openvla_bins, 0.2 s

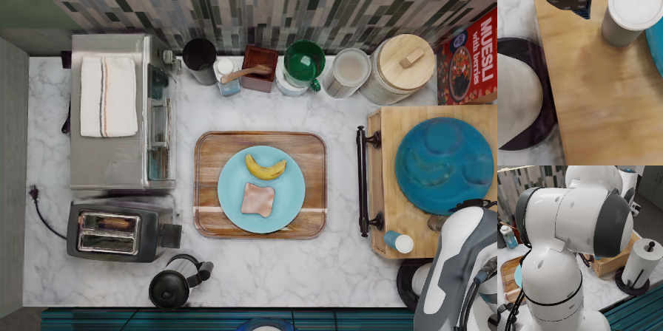R 483 146 870, 1 6 100, 15 -99 6, 66. Camera 1088, -1 -5 -100

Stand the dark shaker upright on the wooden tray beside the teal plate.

128 128 130 128 128 128 191
